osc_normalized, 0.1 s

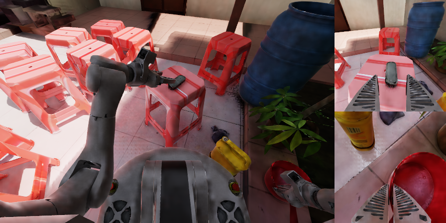R 178 -544 91, 29 -10 -95, 43 -88 22, 9. L 591 27 479, 65 -55 -53, -64 -76 0, 75. Base. Head 0 50. Camera 40 26 881, 64 0 -77, 0 -100 0

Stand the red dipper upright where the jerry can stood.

[0.010, 0.000, 0.004, -0.001, -0.004, 0.006, 0.31, 0.000, 0.000, 0.000, 0.000, 0.000, 0.000, -0.26, 0.000, 0.000, 0.000, 0.000, 0.000]
